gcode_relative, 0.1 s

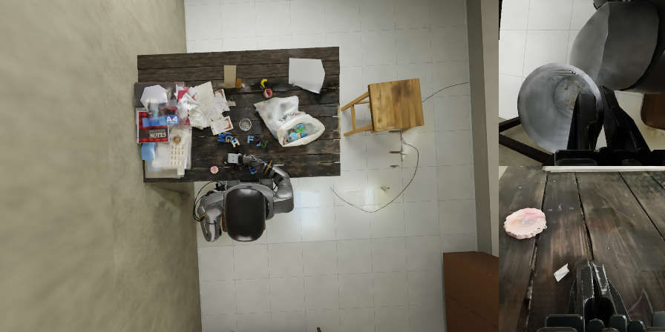R 188 141 8, 6 89 -46, 100 -7 0, 0. L 12 163 -64, 38 -44 -82, -93 -18 -33, 7. Camera 147 -4 849, 0 0 -100, -1 -100 0

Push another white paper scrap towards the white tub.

T1 G91 G1 X-3.4 Y1.3 Z0.2
T2 G91 G1 X0.0 Y0.0 Z0.0 A0.0 B0.0 C0.0 S0.0
